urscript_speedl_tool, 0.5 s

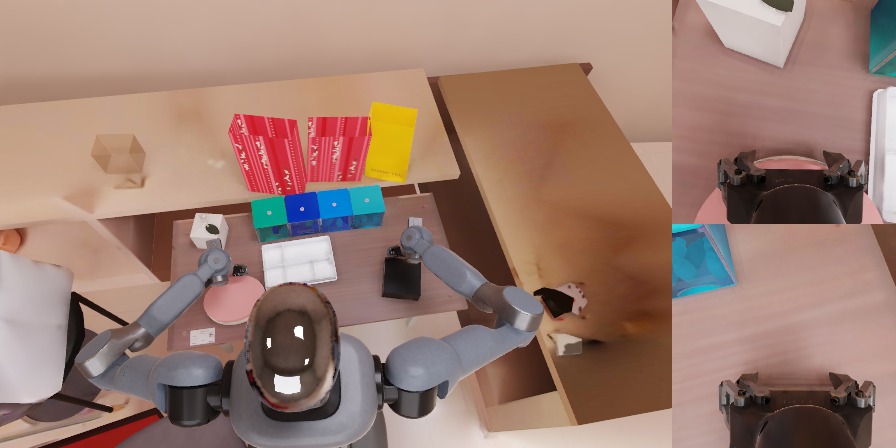R 269 1368 610, 3 97 24, 99 -1 -11, 90. L -358 1371 530, -7 97 23, 96 0 30, 88. Camera 1399, 1 88 48, 100 -1 0

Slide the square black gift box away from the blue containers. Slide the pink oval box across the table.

speedl(in_tool([-0.103, -0.014, -0.028, 0.07, 0.00, -0.22]), a=5) # right
rq_move(38) # right
speedl(in_tool([-0.093, -0.017, -0.025, -0.05, 0.00, 0.14]), a=5) # left
rq_move(38) # left
